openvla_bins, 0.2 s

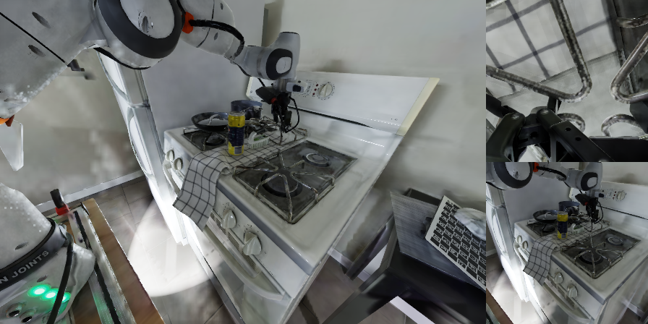R 173 -171 744, 5 76 65, -28 -62 74, 74. Camera 282, 4 -85 -53

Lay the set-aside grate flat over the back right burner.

127 128 128 128 128 128 156
